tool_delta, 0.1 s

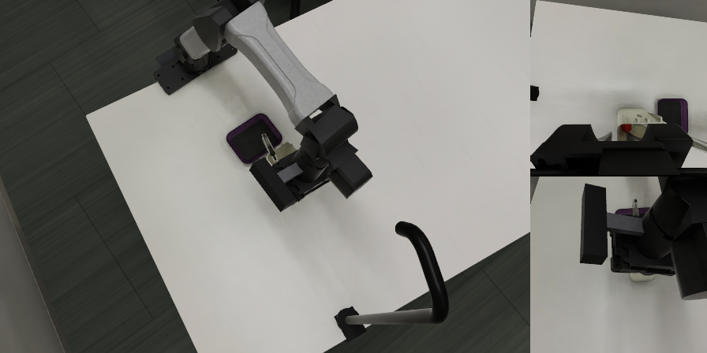R 85 941 274, -30 93 -20, -59 -1 81, 28. Camera 1041, 1 96 29, 100 -1 0

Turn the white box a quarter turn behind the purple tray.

R508500480506499503499
